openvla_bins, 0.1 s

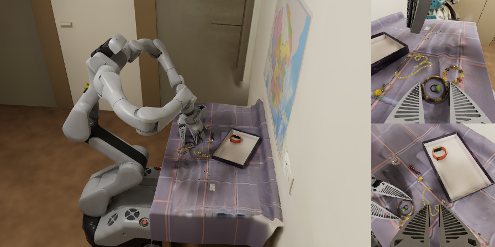R 91 87 1886, 30 62 72, 63 44 -64, 24. L 24 116 2021, 16 96 -22, -98 12 -17, 63. Camera 1255, 0 -83 -56

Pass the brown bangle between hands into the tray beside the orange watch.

128 128 128 128 128 128 51 128 128 128 128 129 128 113
